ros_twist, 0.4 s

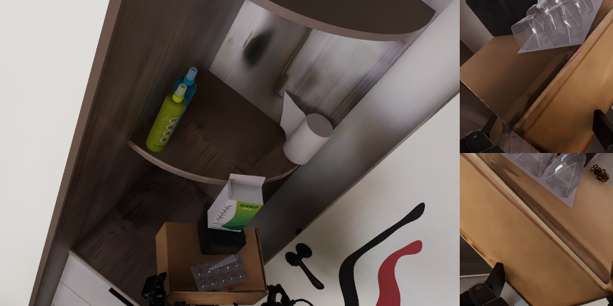R 232 -447 247, 86 12 -49, 40 -75 53, 88. L 261 -238 253, 74 -55 -39, -67 -55 -50, 88. Camera -125 197 1415, 51 -44 -74, -22 -90 38

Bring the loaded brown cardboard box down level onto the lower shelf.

right_twist: {linear: {x: 0.004, y: -0.013, z: -0.061}, angular: {x: 0.02, y: -0.02, z: 0.00}}
right_gripper: {position: 0.087}
left_twist: {linear: {x: 0.005, y: -0.013, z: -0.061}, angular: {x: -0.02, y: -0.02, z: 0.01}}
left_gripper: {position: 0.088}
